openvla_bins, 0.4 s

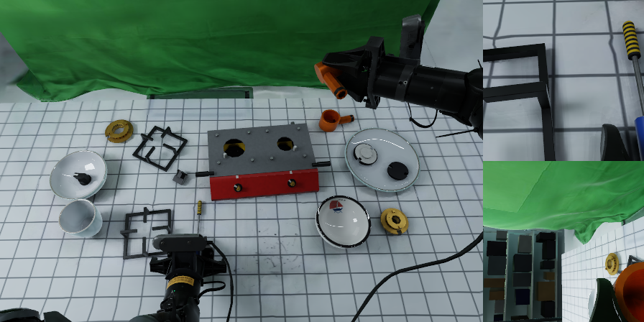R 158 -160 537, -80 -33 50, 32 47 82, 36. L -99 175 661, 0 -34 94, 100 2 1, 36. Camera 676, 0 -49 -87

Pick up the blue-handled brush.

128 128 128 128 128 128 0 129 129 128 128 128 128 93
